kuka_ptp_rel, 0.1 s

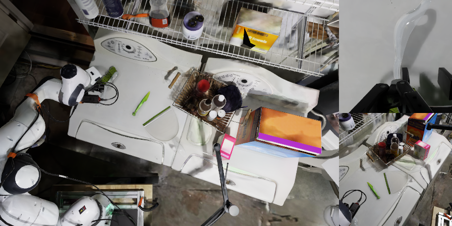R joints 45 36 -49 -107 36 133 -16, 651 10 62, 8 0 -100, 7 100 1, 39. Camera 259 -409 1210, 22 0 -98, -1 -100 0

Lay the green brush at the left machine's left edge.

PTP_REL {A1 -1.28, A2 1.00, A3 1.10, A4 0.43, A5 0.53, A6 0.73, A7 -0.44}
GRIP(52.0)
